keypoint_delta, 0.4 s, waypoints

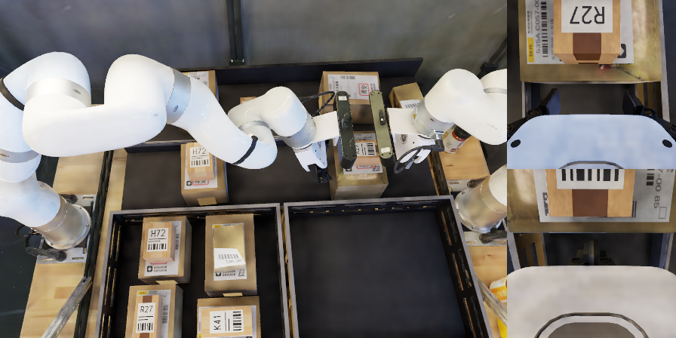R 335 861 438, -12 99 -1, -1 1 100, 0. L 165 876 433, 44 90 0, 0 0 -100, 81. Camera 988, -1 90 43, 100 2 0

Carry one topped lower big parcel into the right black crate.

R491498499497500503497499503 L509498500503499496503498505
